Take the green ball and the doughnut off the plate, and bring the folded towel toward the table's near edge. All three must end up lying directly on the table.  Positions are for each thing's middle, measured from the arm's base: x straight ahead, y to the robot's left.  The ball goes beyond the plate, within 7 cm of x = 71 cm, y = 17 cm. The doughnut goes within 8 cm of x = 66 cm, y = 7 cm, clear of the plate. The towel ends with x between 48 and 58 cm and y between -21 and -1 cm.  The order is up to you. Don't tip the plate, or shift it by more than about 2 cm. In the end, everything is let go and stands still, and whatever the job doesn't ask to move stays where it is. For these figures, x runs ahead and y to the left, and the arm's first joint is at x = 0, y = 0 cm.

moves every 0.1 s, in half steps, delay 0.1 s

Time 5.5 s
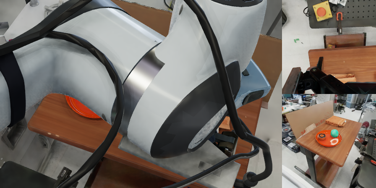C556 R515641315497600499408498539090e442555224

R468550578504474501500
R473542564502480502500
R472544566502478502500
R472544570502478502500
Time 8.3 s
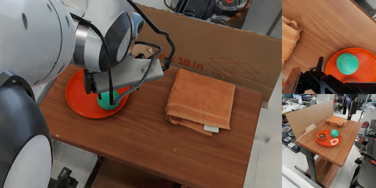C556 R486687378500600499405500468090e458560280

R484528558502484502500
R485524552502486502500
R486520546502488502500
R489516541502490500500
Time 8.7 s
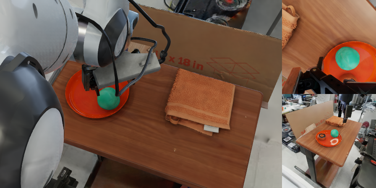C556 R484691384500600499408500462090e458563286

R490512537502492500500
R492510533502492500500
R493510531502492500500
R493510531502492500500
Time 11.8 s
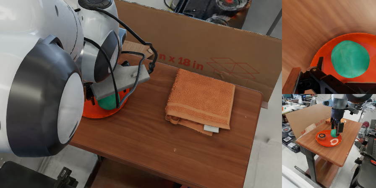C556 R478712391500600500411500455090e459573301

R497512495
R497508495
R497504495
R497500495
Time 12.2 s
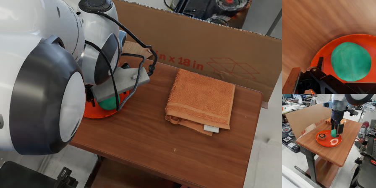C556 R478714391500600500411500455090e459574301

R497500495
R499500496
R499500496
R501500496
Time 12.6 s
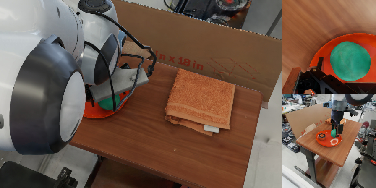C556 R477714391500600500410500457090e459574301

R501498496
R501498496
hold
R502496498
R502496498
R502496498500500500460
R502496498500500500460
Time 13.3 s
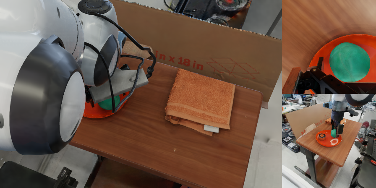C556 R477714390500600500410500457082e459574301

R502496498500500500460
R502496498500500500460
R500498498500500500460
R500498498500498500460
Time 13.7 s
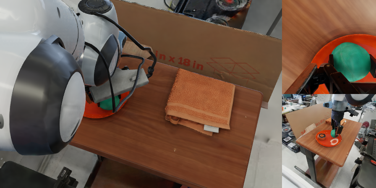C556 R478714391500600500409500458055e459574301

R498500498500498500460
R498500498500498500460
R500500498500498500460
hold
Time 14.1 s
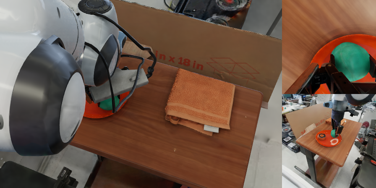C556 R477714390500600500410500457055e459574301

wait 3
R502474502500502500490
R500446502500504500490
R501424506500518500490
R503408509498532500490
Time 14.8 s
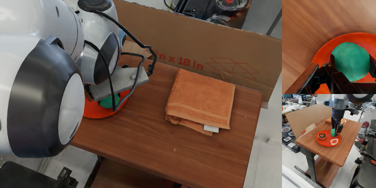C556 R478709391500600502409501458055e459572299

R506422534496540501490
R512444559496542501490
R515466578496540501490
R517490592496538501490
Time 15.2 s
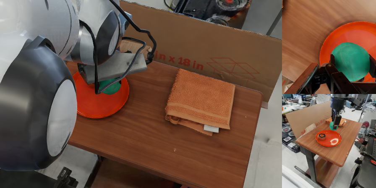C556 R480696398501600502403501477055e459571297

R517506604494536501490
R515518614494534501490
R510522595493528503490
R509526599495526503490
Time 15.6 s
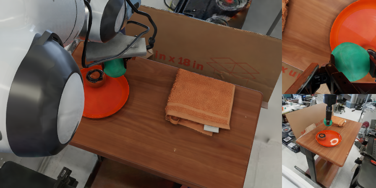C556 R483695408501600502401501490055e460575303

R511524601495528503490
R511522612496530501490
R506520594496524501490
R505536592496532501490
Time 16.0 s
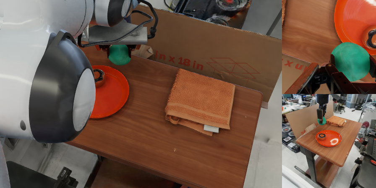C556 R486696420501600502400501501055e461584310

R503548588496540501490
R500546571496536501490
R495558554496528501490
R490560537498522502490
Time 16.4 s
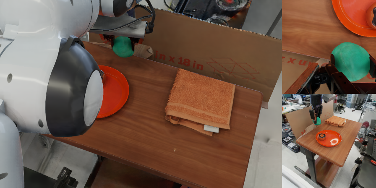C556 R488702428500600501402500518055e462594317

R488558524498518502490
R486552520498514502490
R488544520498510500490
R488538522500508500490
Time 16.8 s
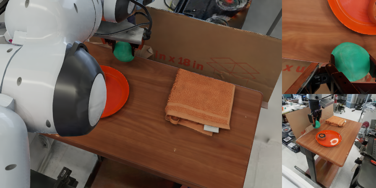C556 R488708428500600499403500523055e462599319

R488534522500506500490
R488534520
R490528521
R490528521
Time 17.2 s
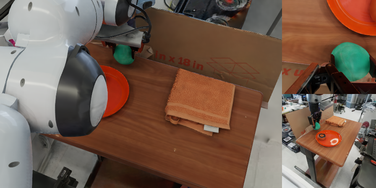C556 R488710428500600499403500523054e462601320

R490530521
R489526518
R489522518
R489518518
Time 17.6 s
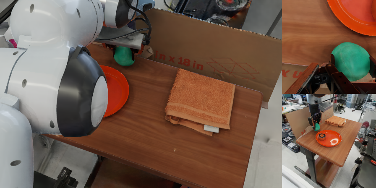C556 R488712429500600499403500523054e462602320

R489516518
R489514518
R489516518
R491514515
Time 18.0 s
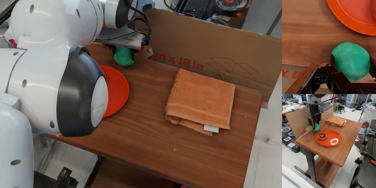C556 R487712430499600500403500524054e462603321

R494512511
R497506506
hold
R503496496
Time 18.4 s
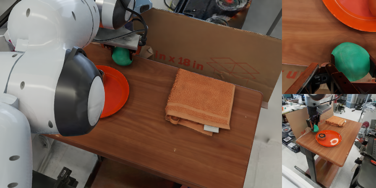C556 R486714432500600500403500525054e460605322

R503496494
R501496494
R499498494
R499498494
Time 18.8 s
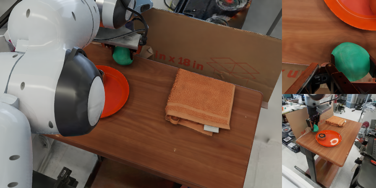C556 R487714432500600500403500525054e460606322

R499498496
R499498496
R499498496
R498498498
R498498498500500500535
R498498498500500500535
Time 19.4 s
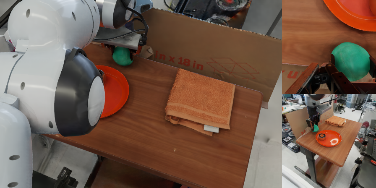C556 R487714431500600499403500525058e460606322

R498498498500500500535
R498498498500500500528
R498498498500500500519
R498498498500500500510
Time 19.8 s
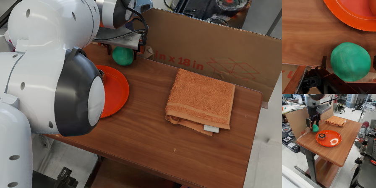C556 R487714431500600499403500525089e460606322

hold
hold
hold
hold
hold
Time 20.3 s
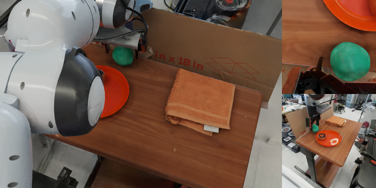C556 R486714431500600499403500525090e460605322

hold
hold
hold
R502458500502498500500
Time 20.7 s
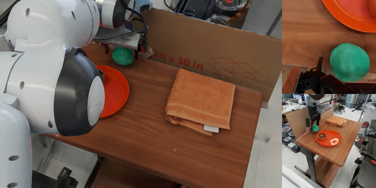C556 R486714431500600499403500525090e460604321

R502414500502494500500
R500392498500482500500
R497386491498472500500
R480408472498460500500
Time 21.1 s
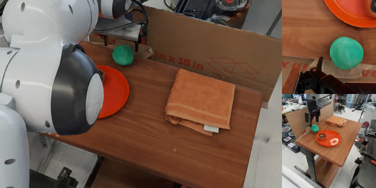C556 R486699432499600501402499519090e460598319

R463434453498452498500
R446464434498454498500
R438480424498460498500
R441490427500466498500
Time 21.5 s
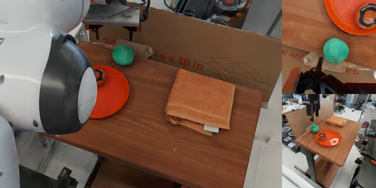C556 R478692424498600499400498499090e458588313

R459494444501474496500
R470496452503478496500
R476498461503480496500
R479500468505482497500
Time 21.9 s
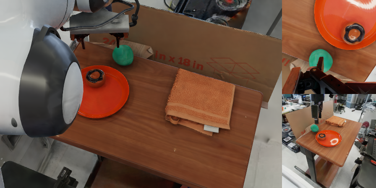C556 R471692417498600498400498490090e456581308

R482500473505484497500
R485500479505486497500
R491498484503488496500
R494498489503488496500
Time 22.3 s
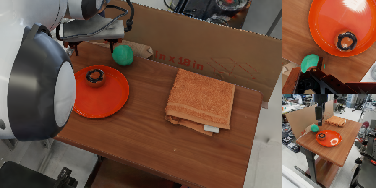C556 R468692413498600498401498486090e456577305

R493498493505488497500
R495498495505488497500
R494500497505490495500
R500498500505492495500
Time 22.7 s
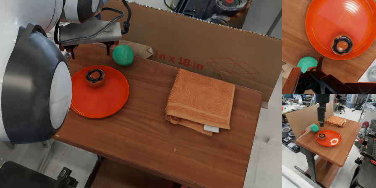C556 R466692410498600498402498483090e455576304

R503498505505494497500
R505498507505494497500
R509500510505494497500
R508500512505494497500
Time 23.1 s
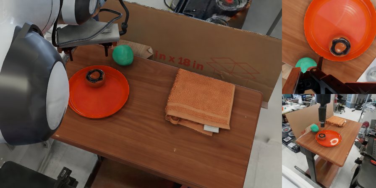C556 R465691410499600498402498482090e455575303

R508500512505496497500
R507500509
R507500507
R506502503
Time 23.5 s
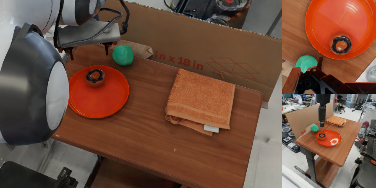C556 R466691411499600500402499481090e455575303

R504502503
hold
hold
hold
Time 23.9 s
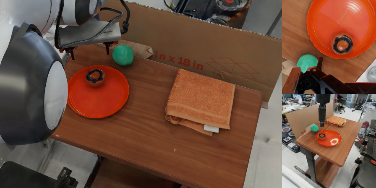C556 R466691411500600500402500480090e454575303

hold
hold
R500532502
R500562502498504500500
R499568504
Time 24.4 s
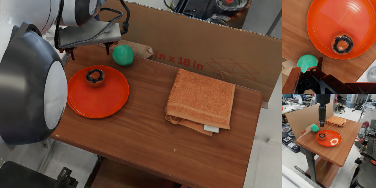C556 R466693411500600500402500480090e454576304

R499582506
R499582508500506500500
R499574508500508500500
R497564508500508500500
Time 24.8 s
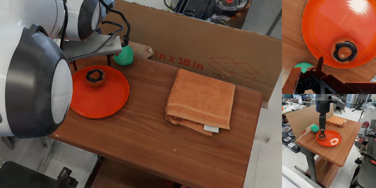C556 R466705410500600500402500480090e455580308

R497552508500508500500
R496542510502506500500
R498532510502506500500
R499528508
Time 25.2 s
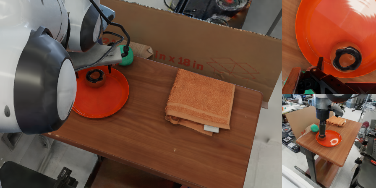C556 R466712411501600500402501481090e455583310

R499524508
R497524508
R497522508
R497520508
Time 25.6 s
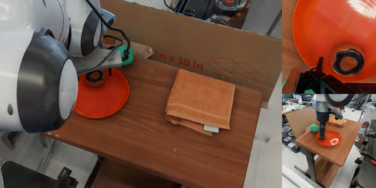C556 R466715410501600500402501481090e455585312

R497520508500506502500
R497516508500506502500
R498510510
R498508510
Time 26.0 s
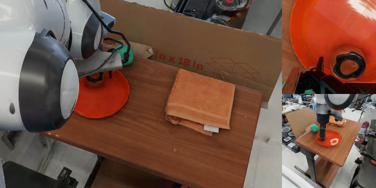C556 R466717410501600500402501481090e455585312

R498504512
R498504512
R498504512
R498504510
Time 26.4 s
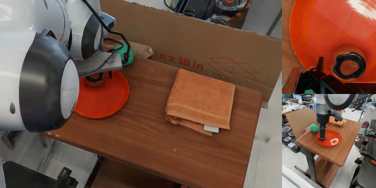C556 R466717410501600500402501482090e455586312

R497504508
R497504504
R498502502
hold
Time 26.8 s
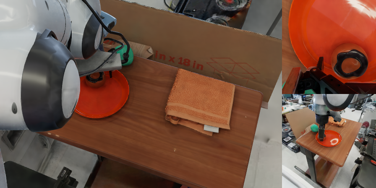C556 R467718412501600500401501483090e455587313

hold
R496498497
R496498497
R497498495
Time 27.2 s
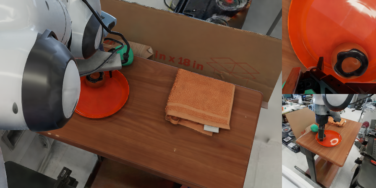C556 R466718412500600500401500484090e455587313

R499498496
R499498496
R499498496
hold
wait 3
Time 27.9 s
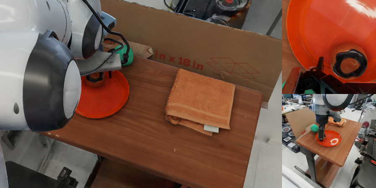C556 R466718412500600500401500484090e455587313

R500498498500498500460
R500498498500498500460
R500498498500498500460
R500498498500498500460
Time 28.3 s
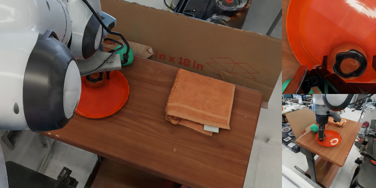C556 R466718412500600500401500484063e455587313

R500498498500500500460
R500498498500500500460
R500498498500500500460
R500498498500500500460
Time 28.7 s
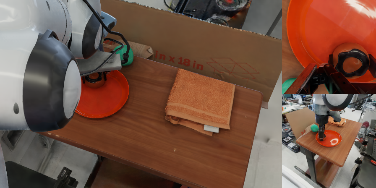C556 R466718412500600500401500484059e455587313

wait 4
R500474498500504500490
R500450498500506500490
R502432498500520500490
R505424497500532498490
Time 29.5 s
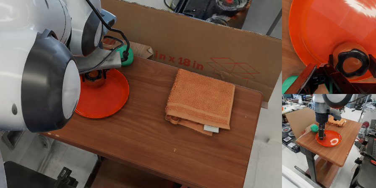C556 R466711412499600500401499487059e455584311

R522436492500544498490
R535450488498552498490
R558470481498554498490
R577482479499554496490
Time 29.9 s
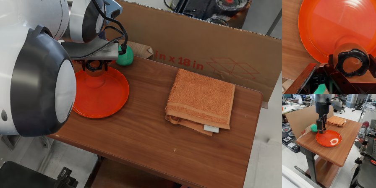C556 R472703411499600500401499510059e456580308

R566492481499542496490
R572498480498540498490
R576500481500540498490
R568502483500536498490
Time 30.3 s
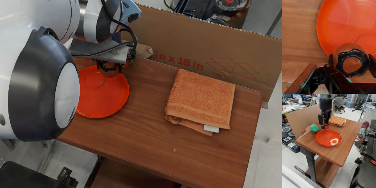C556 R483702408499600500404499528059e458579307

R576504483500536498490
R580504483500538498490
R576506485500536498490
R578514485500542498490
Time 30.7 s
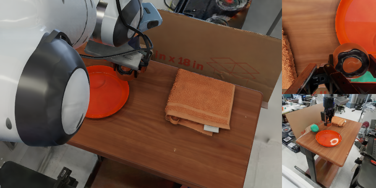C556 R494702406499600500409499542059e460579306

R575522486498548498490
R558534494498552498490
R541546499498554498490
R521558508499544496490
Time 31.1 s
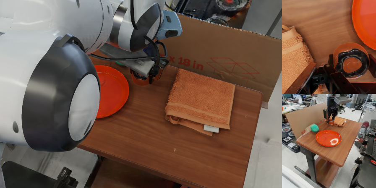C556 R503704402498600499423499563059e463581307

R512562514501534496490
R511560520501524494490
R510554522503520492490
R512544522503514492490
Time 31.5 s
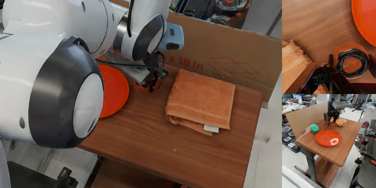C556 R503711401497600499429499571059e463583309

R510538524503510492490
R510534522503508494490
R510532524503506494490
R510532524503506494490
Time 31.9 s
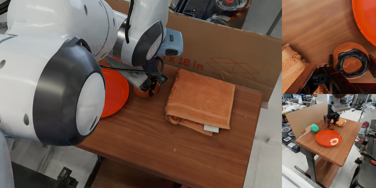C556 R503714401497600499431499572059e464585310

R512532524503504492490
R510528524503504492490
R510522522503504494490
R510518522503504494490
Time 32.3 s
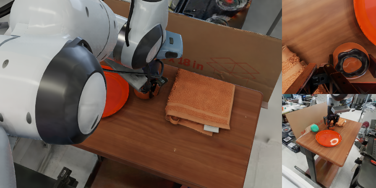C556 R503716401497600499431499572059e464586311

R510514524503504494490
R510514522503504494490
R508514522503504494490
R507514517501504494490
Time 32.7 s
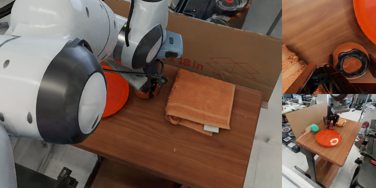C556 R504717402498600500431499573059e464587311

R506512513
R505508507
R506502503
R504498499
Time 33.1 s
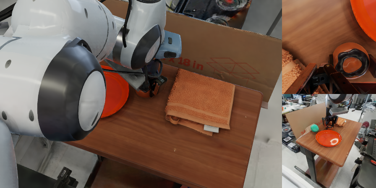C556 R504718404500600500433500574059e463589313

R503496496
R501496496
R501496496
R499496496
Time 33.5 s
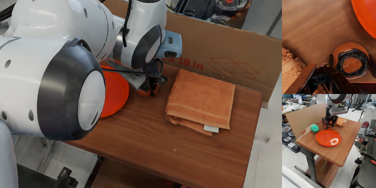C556 R504718404500600500432500574059e463589313

R499498496
R499498496
R499498496
R499498496
R499498496500500500531
R499498496500500500531
R499498496500500502531
R499498496500500502523
